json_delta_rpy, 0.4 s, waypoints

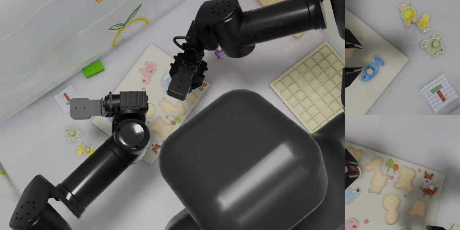R 307 -109 69, -20 32 -93, 84 54 1, 11. L 340 77 66, 9 14 -99, 84 -55 0, 26. Camera 115 66 1236, 13 -9 -99, -59 -81 0

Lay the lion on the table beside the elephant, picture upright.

{"right": {"position": {"x": -14.0, "y": -55.0, "z": -1.6}, "rotation": {"roll": -0.3, "pitch": 0.0, "yaw": 26.2}, "grip": 0.00}, "left": {"position": {"x": 5.8, "y": -50.8, "z": 2.5}, "rotation": {"roll": 3.7, "pitch": -2.6, "yaw": -24.2}, "grip": 0.26}}
